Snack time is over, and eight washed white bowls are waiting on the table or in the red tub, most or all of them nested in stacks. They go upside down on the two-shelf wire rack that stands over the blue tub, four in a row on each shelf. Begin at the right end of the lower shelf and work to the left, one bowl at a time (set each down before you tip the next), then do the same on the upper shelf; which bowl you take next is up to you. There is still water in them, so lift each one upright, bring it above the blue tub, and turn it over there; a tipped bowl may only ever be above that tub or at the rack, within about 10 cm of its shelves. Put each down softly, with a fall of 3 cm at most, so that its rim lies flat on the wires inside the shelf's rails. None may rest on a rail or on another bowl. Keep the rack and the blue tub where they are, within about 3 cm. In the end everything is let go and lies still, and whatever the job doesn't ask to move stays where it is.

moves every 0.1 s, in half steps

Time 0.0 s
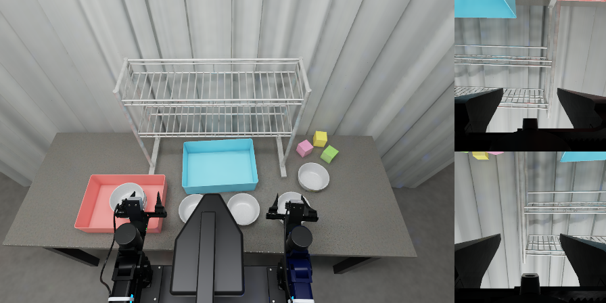C557 R556715346508511599400498508084 L428714346502510600400504501084

R510508507493502502500
R520516514485504505500
R534526522478504509500
R543530528478504512500
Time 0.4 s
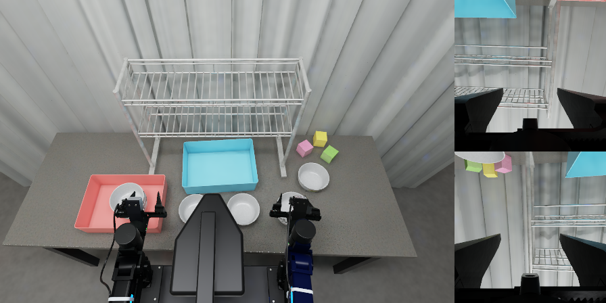C557 R562722348512526596401496513084 L428714346502510600400504501084

R530518521486502509500
R524520518489500506500
R536534518485502507500
R540542516483504509500
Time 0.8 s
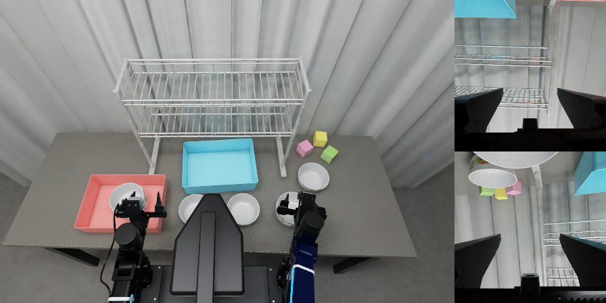C557 R569731350513540591402491518084 L428714346502510600400504501084

R538542515487502507500
R540544513489502506500
R538544512489502506500
R538544509490500504500
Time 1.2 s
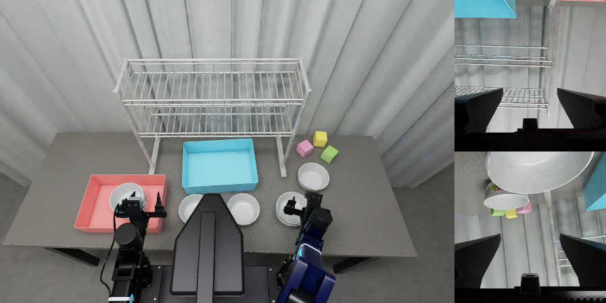C557 R577742351514551585404487523084 L428714346502510600400504501084

R538548506490500504500
R534544505493500504500
R521524507
R516518507499498501500
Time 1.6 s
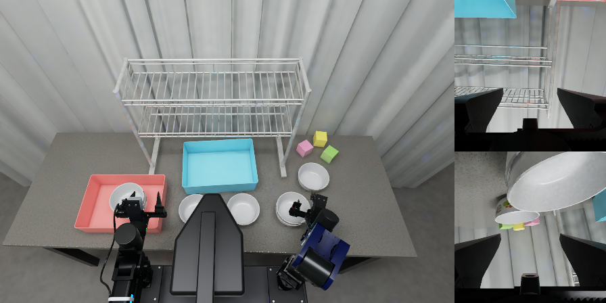C557 R583750351513557581405485526084 L428714346502510600400504501084

R516522504497498503500
R516526501496500501500
R511520503499498501500
R510514504499498501500
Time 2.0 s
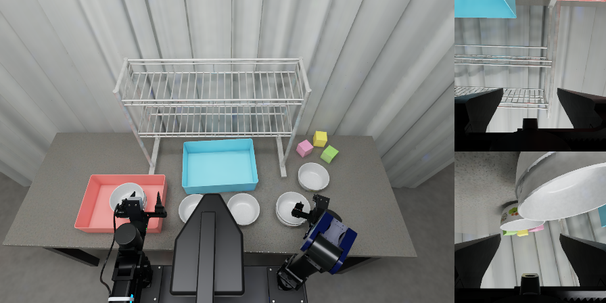C557 R586755351513559579405484528084 L428714346502510600400504501084

R507512504
R506512503
R504512501499498501500
R506510503
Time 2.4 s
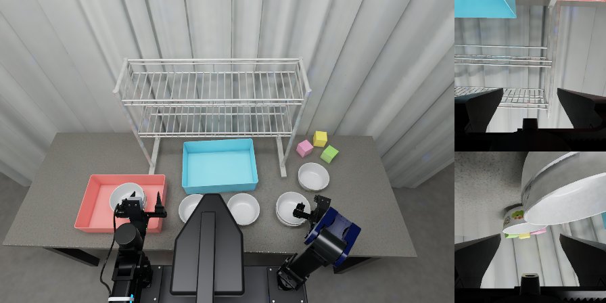C557 R588758351513561579405483528084 L428714346502510600400504501084

R504510501
R501506501
hold
R497500503
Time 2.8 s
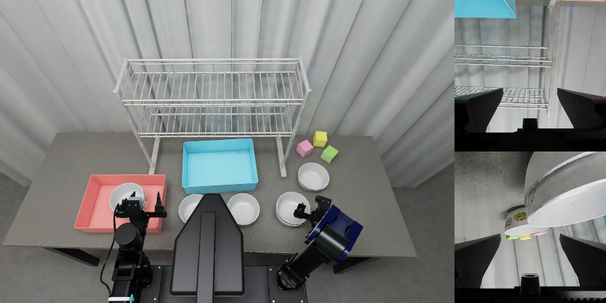C557 R589759351513561578406483528084 L428714346502510600400504501084

R496500501
R496500501
hold
hold
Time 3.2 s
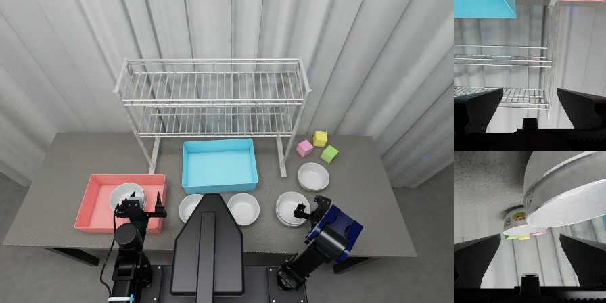C557 R588759351512561579405483527084 L428714346502510600400504501084

hold
hold
R496530504499500501460
R493560507499500501460
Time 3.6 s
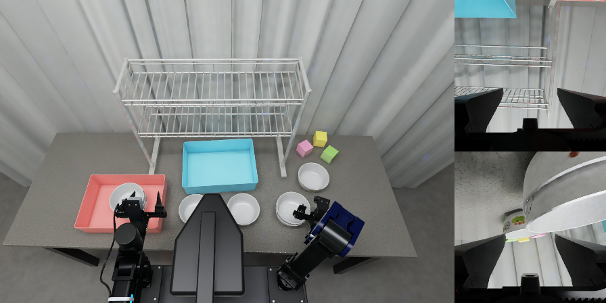C557 R587763351510562578405482527061 L428714346502510600400504501084

R496550507501502499460
R506514506504504496460
R506496503503502497463
R501500499500502500479
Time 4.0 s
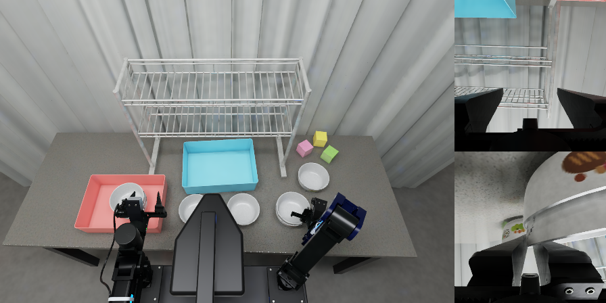C557 R587767352511560579405483526007 L428714346502510600400504501084

R499504496497502500495
R500502497499502501495
R500502497500502500495
hold
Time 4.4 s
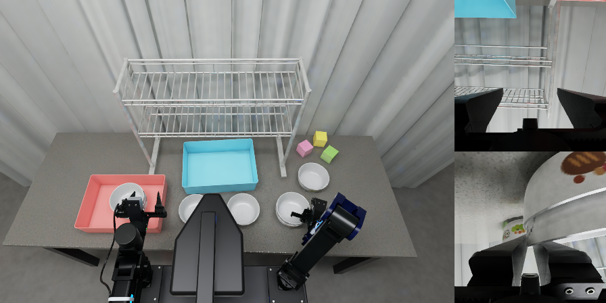C557 R587767352512560579405483527007 L428714346502510600400504501084

hold
R501478499
R500454500
R479428519499496501495
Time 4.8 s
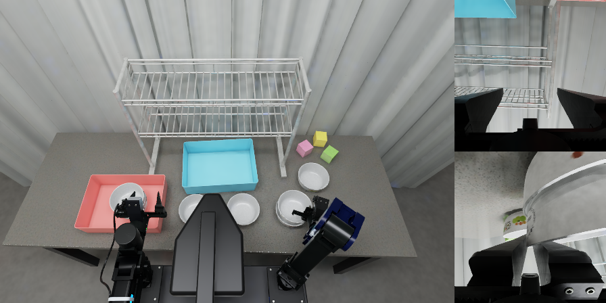C557 R588760353513560579405485527007 L428714346502510600400504501084

R460418533497494506495
R443420548496492507495
R436428552496494507495
R430432555496494507495
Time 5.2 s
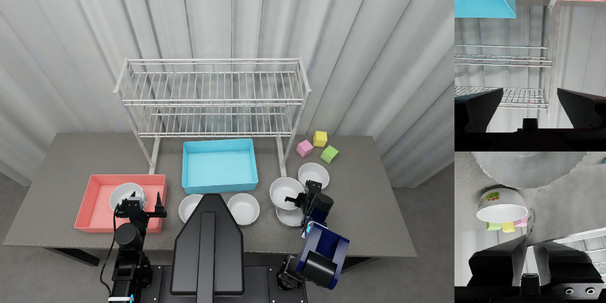C557 R576745362507561579404484521007 L428714346502510600400504501084

R430430558497494506495
R429430556497494503495
R425428555499496501495
R431434548500498503495
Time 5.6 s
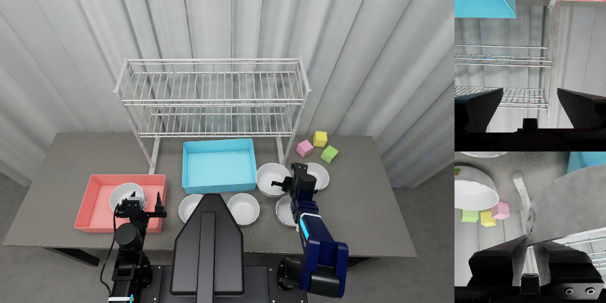C557 R561732373502562578403483515007 L428714346502510600400504501084

R438440543501498501495
R468462527
R493482513
R506492506
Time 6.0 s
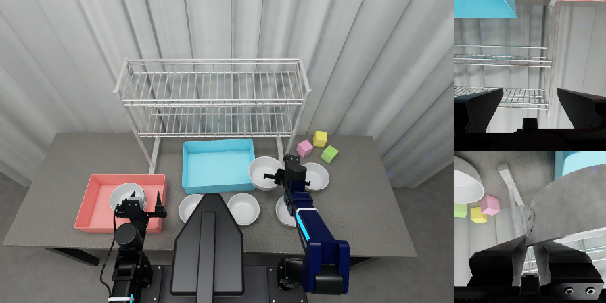C557 R556728376501563577402484514007 L428714346502510600400504501084

R502488507
R502488510
R502488510
R500488508
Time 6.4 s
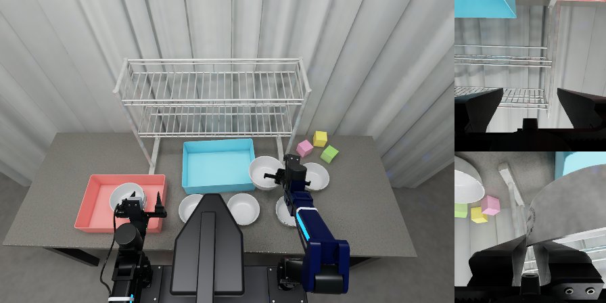C557 R556727377501563578403484515007 L428714346502510600400504501084

R500490506
R501494504
R500496503
hold
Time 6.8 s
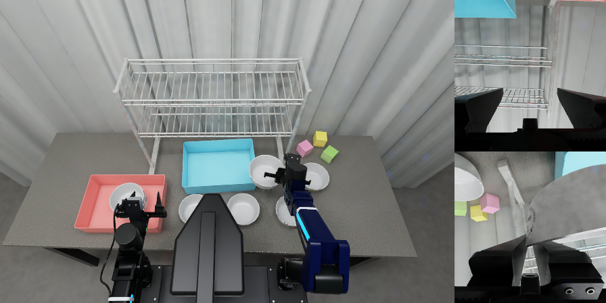C557 R556726377501562578403483515007 L428714346502510600400504501084

hold
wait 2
R478482512
R455464526500496500495
R428448537500494500495
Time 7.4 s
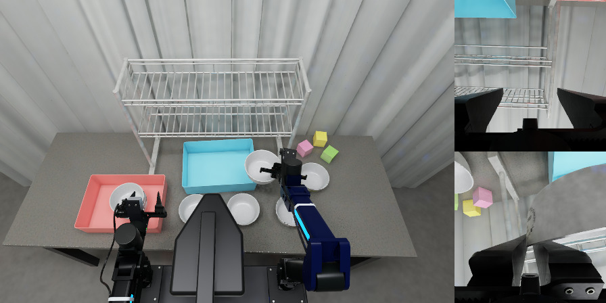C557 R550720382500561580402483513007 L428714346502510600400504501084

R417446540499494499495
R410444538497494497495
R413446535499496496495
R413446533500498494495
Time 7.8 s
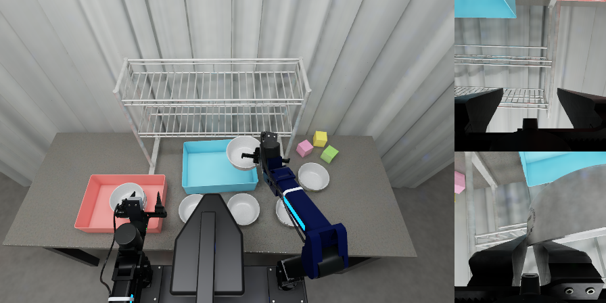C557 R531707391496559581401484507007 L428714346502510600400504501084

R411448534500498494495
R413446533501498493495
R411448531503498491495
R410448527507498490495
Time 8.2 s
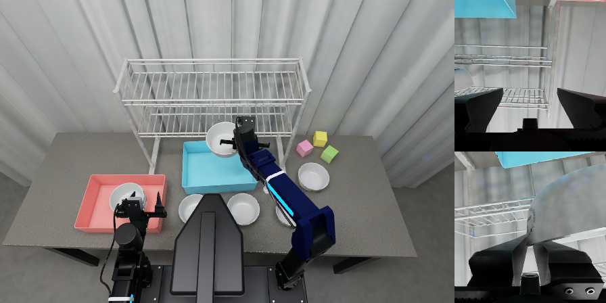C557 R512695398495555583401487503007 L428714346502510600400504501084

R408448526508496491495
R423456520508498491495
R437464514506500491495
R470486508504482459495
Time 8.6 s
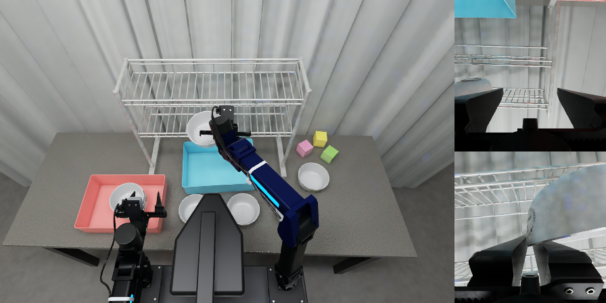C557 R497685403494550586400493497007 L428714346502510600400504501084

R493502502503462425495
R508510500504448398495
R506510500507440387495
R504508501506438381495
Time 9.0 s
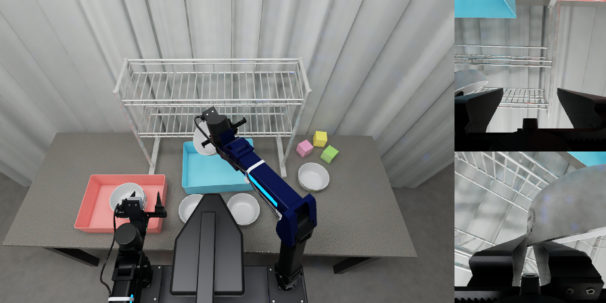C557 R496684403495550587419549467007 L428714346502510600400504501084

R504508501506436381495
R503510500506436381495
R501510499505436383495
R500510500506436381495
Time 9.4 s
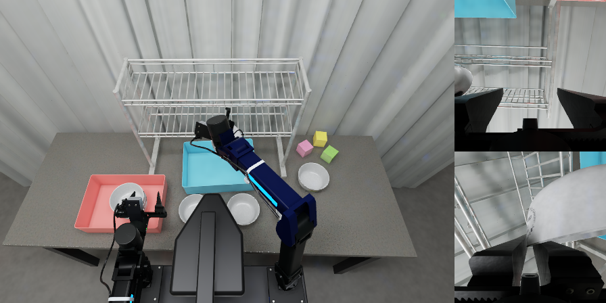C557 R496684403495549587488586450007 L428714346502510600400504501084

R500510497505434380495
R500510497504438387495
R500510497505442394495
R498512493513460432495
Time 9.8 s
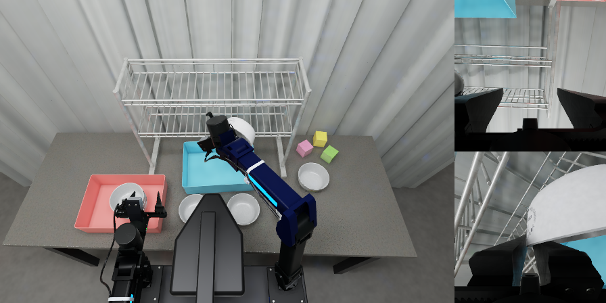C557 R496685403495549587558572463007 L428714346502510600400504501084

R496510490522476466495
R493504487532482487495
R491498486537482494495
R490496485539482494495
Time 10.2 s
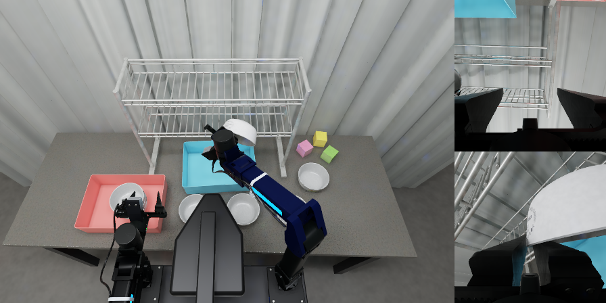C557 R495687400488532594569571484007 L428714346502510600400504501084

R490494482541482495495
R490494479541482495495
R490492479542484496495
R491490480542484496495
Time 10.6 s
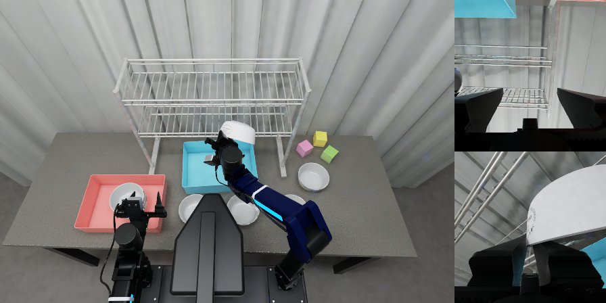C557 R493687396478508597570571510007 L428714346502510600400504501084

R493490479542484494495
R493496482541482492495
R493500482541482492495
R507508493541482489495
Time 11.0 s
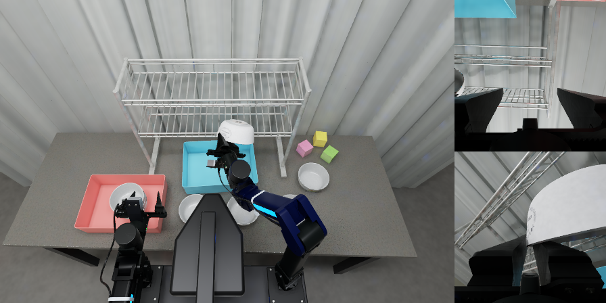C557 R493687393467485593569563535007 L428714346502510600400504501084

R520514502541482489495
R543518513531488488495
R555518517522492488495
R563518519518494490495
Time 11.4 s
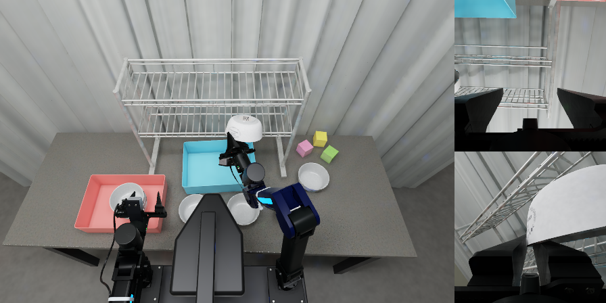C557 R502689397461470587569552550007 L428714346502510600400504501084

R564522520513494490495
R561524520507494490495
R563522522504496490495
R536516512503498494495
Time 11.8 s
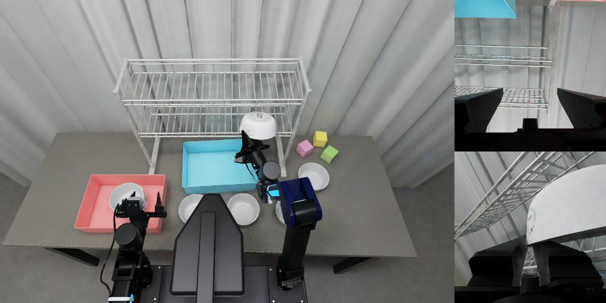C557 R515692401458467585571546553007 L428714346502510600400504501084

R536516515501498496495
R544520520500496494495
R558524526500500494495
R546520519
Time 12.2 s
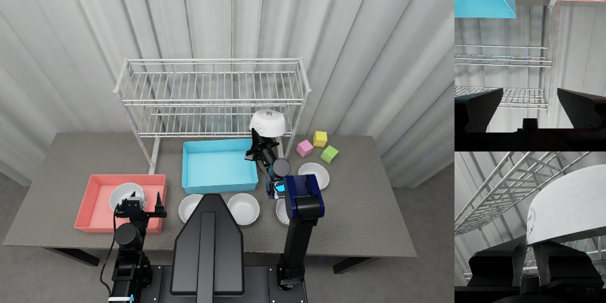C557 R525695405458467584572543554007 L428714346502510600400504501084

R520524517
R512526520500496497495
R513528521
R512524517
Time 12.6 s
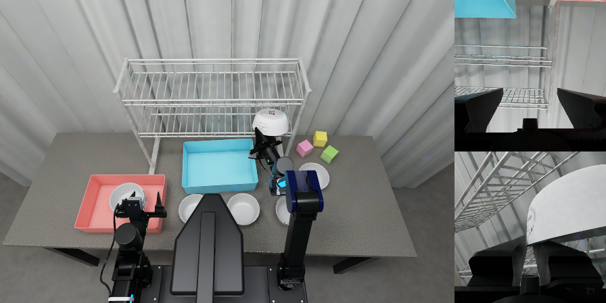C557 R528698409456467583572542555007 L428714346502510600400504501084

R510520513497500497495
R509520511
R507520513
R507522513
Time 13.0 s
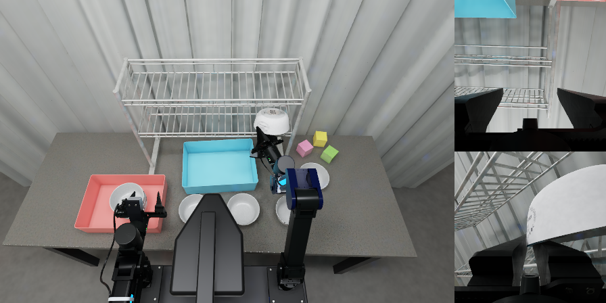C557 R529699411456467583572542555007 L428714346502510600400504501084

R509520511
R506518508
R503516506
R501512501
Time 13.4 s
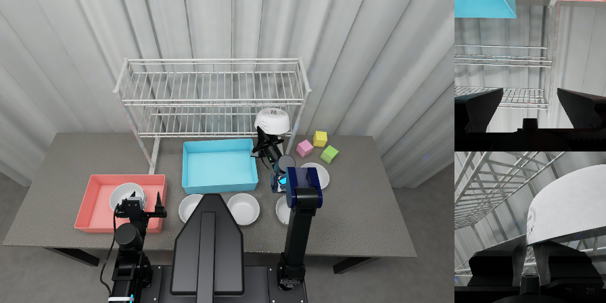C557 R530701412456467583572542555007 L428714346502510600400504501084

R500510500
R501510501
R501510501
R500510500
R500508500
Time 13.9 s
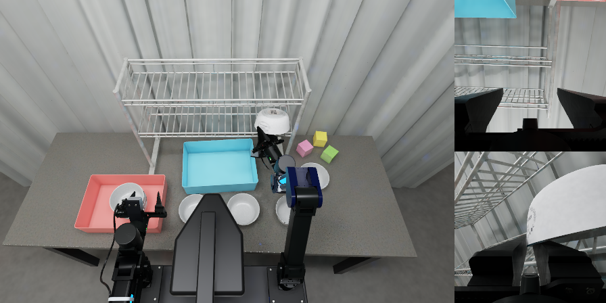C557 R530701412456468583572542555007 L428714346502510600400504501084

R500506500
R500506500
R501504499
hold
hold
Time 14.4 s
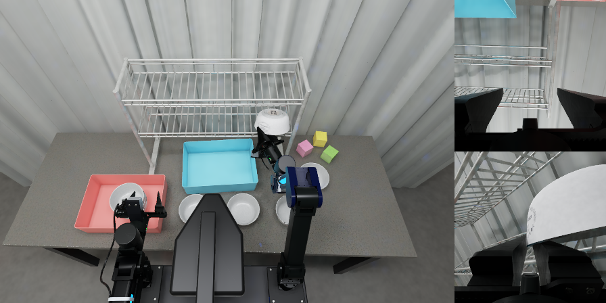C557 R530702412455468584572542555007 L428714346502510600400504501084

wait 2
R500504500500500500514
R500506500499502499514
R500512494499500499510
R500518489
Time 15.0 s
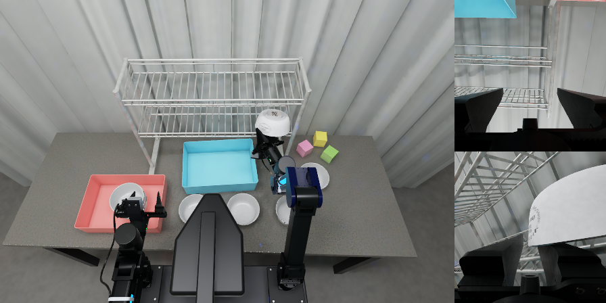C557 R530703411456469584573542554020 L428714346502510600400504501084

R501518479497500500500
R500518472494500500500
R498524468493500496500
R499530466490500493500
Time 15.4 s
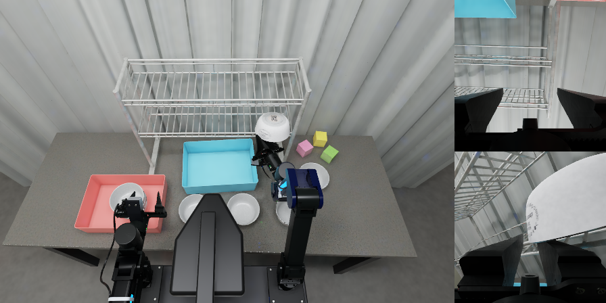C557 R530708406455474586574544552020 L428714346502510600400504501084

R518526456482500505500
R534516447476502519500
R532504461482502519500
R535496464479500522500
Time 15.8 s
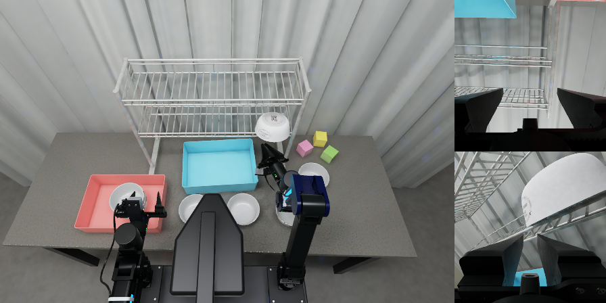C557 R536710397459481589571555545020 L428714346502510600400504501084

R545490457474500524500
R533492468479500522500
R520478488476500524500
R514460500469500529500
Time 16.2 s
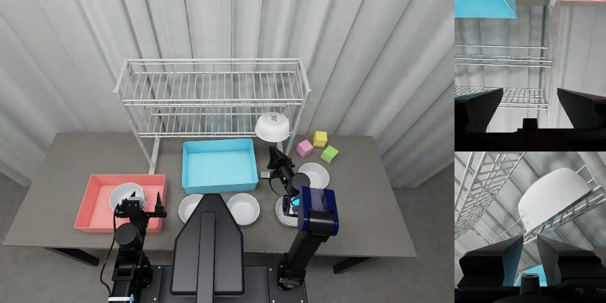C557 R542705392462487592563569536020 L428714346502510600400504501084

R513464529467502532500
R507488559462504533500
R503508575460504533500
R500508578464502532500
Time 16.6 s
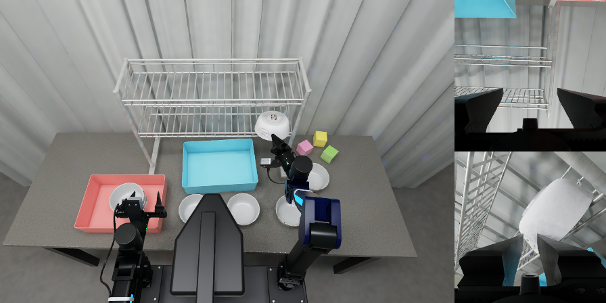C557 R544700403465498594549585520020 L428714346502510600400504501084

R501512551475502523500
R498512551485502513500
R495506565494500506500
R497506561
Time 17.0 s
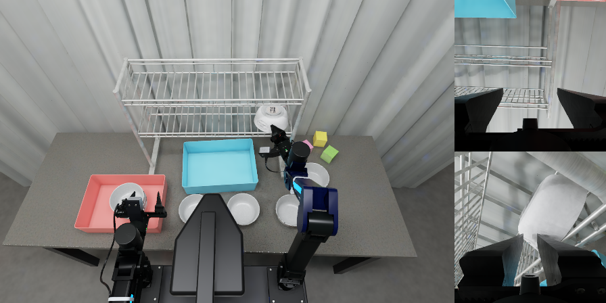C557 R544701414466503594543589513020 L428714346502510600400504501084

R496504544
R496498524
R496496513
R498482484488502516500
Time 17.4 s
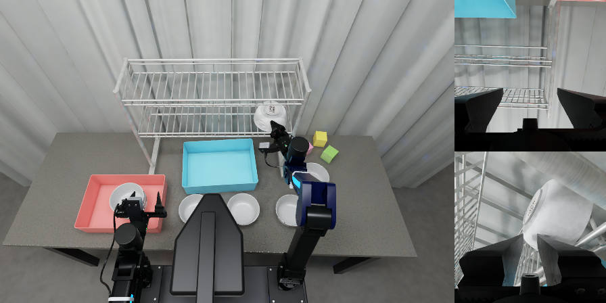C557 R544701417467504594542590511020 L428714346502510600400504501084

R498470462476502527500
R499452443472504534500
R499454435470504537500
R498482459476502524500
